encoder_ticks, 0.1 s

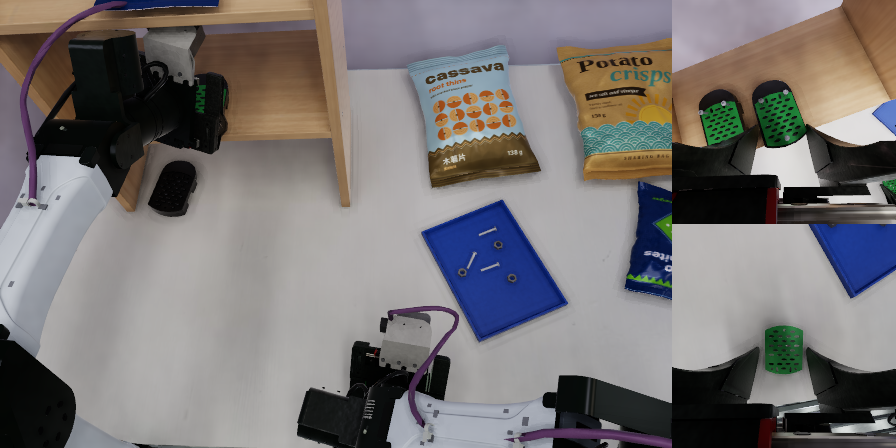R joints 77 106 56 -38 44 85, 161 -32 19, 69 -14 -71, -17 -99 3, 74. L joints -5 96 87 -26 9 11, 473 246 243, 79 -22 -57, -32 -95 -7, 72. Camera -14 -12 852, 46 9 -88, 4 -100 -8
2919,3253,2691,1610,2547,3011,74,1991,3146,3036,1748,2151,2177,72

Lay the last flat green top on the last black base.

2921,3254,2692,1608,2546,3014,34,1993,3165,3043,1767,2148,2190,31
